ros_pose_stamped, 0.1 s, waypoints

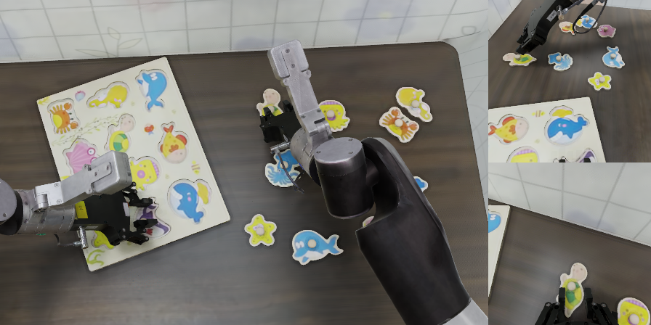R 559 -64 46, 67 20 -71, 29 -96 0, 25. L 417 150 38, 12 -68 -72, -98 -19 1, 24. Camera 163 23 978, 32 -3 -95, -8 -100 0
right_pose: {position: {x: 0.5588, y: -0.0636, z: 0.0458}, orientation: {x: -0.914, y: -0.137, z: -0.377, w: 0.054}}
right_gripper: {position: 0.0245}
left_pose: {position: {x: 0.4174, y: 0.1499, z: 0.0377}, orientation: {x: 0.715, y: -0.591, z: 0.286, w: 0.242}}
left_gripper: {position: 0.0244}

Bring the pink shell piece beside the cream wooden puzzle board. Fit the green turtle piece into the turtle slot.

right_pose: {position: {x: 0.4696, y: -0.1288, z: 0.0479}, orientation: {x: -0.914, y: -0.134, z: -0.378, w: 0.056}}
right_gripper: {position: 0.0248}
left_pose: {position: {x: 0.4803, y: 0.0658, z: 0.0493}, orientation: {x: 0.770, y: -0.510, z: 0.319, w: 0.214}}
left_gripper: {position: 0.0253}
